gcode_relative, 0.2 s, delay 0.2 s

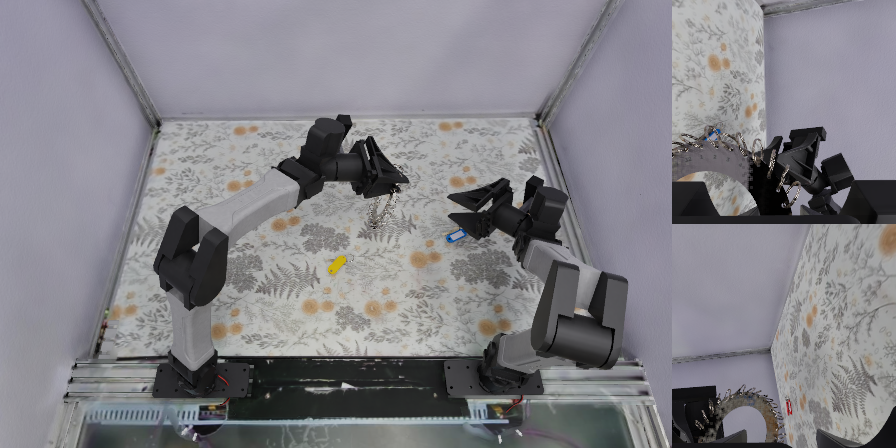R 336 -243 161, 72 63 -28, -19 -20 -96, 60. L 345 -115 238, 25 -90 -35, -2 -37 93, 31. Camera -171 6 974, 50 1 -87, -1 -100 -2

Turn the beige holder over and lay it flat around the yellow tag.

T1 G91 G1 X-0.7 Y0.9 Z-1.3 A0.3 B0.4 C0.1 S59.5
T2 G91 G1 X-15.2 Y20.3 Z-13.7 A7.1 B-2.5 C-2.7 S0.0
